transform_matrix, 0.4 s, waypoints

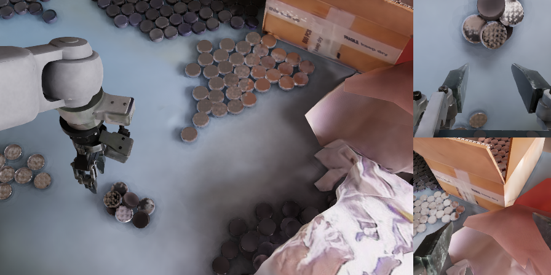R 541 -321 294, 78 25 -57, 28 -96 -3, 88. L 366 264 72, -26 0 -97, -97 3 26, 47. Camera 102 13 977, 39 5 -92, 13 -99 0
right matrix: 0.553 0.283 0.784 0.541 0.135 -0.959 0.251 -0.321 0.822 -0.033 -0.568 0.294; gripper: 0.088
left matrix: -0.025 -0.966 -0.258 0.366 -1.000 0.027 -0.002 0.264 0.009 0.258 -0.966 0.072; gripper: 0.047

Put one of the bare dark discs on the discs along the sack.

left matrix: 0.114 -0.923 -0.368 0.367 -0.991 -0.079 -0.108 0.203 0.071 0.377 -0.923 0.063
